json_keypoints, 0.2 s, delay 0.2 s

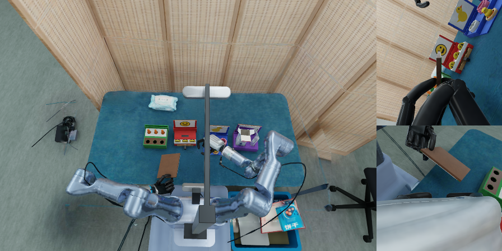R 309 -26 233, -36 74 -57, 84 53 14, 22, tips -7 99 111, -24 116 139, -25 80 84, -39 82 69, -57 80 62. L 192 133 146, 97 -25 -2, -12 -42 -90, 6, tips 22 96 106, 53 103 134, 46 80 85, 53 84 62, 67 80 48. Camera -134 30 1366, 47 1 -88, 3 -100 0
{"right": {"points": [352.8, -114.6, 301.1, 291.4, -37.4, 229.5, 326.5, -15.3, 235.6], "thumb": [-6.6, 98.5, 111.3], "index": [-24.5, 115.9, 139.4], "middle": [-24.6, 80.2, 83.5], "ring": [-39.3, 82.2, 69.3], "little": [-56.7, 79.8, 61.6]}, "left": {"points": [75.9, 162.5, 148.0, 190.5, 127.1, 134.3, 193.7, 138.1, 157.5], "thumb": [21.8, 96.1, 105.8], "index": [53.3, 103.5, 133.7], "middle": [46.2, 79.8, 84.6], "ring": [53.2, 84.4, 62.1], "little": [66.8, 80.3, 48.2]}}

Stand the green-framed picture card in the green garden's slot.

{"right": {"points": [352.7, -114.8, 300.9, 288.8, -39.2, 228.9, 329.4, -13.7, 236.0], "thumb": [-6.3, 98.8, 110.6], "index": [-24.5, 115.8, 139.4], "ring": [-39.2, 82.2, 69.3]}, "left": {"points": [100.4, 147.9, 192.7, 209.5, 99.7, 176.2, 214.7, 110.0, 192.6], "thumb": [22.2, 95.9, 106.5], "index": [53.6, 104.2, 134.1]}}
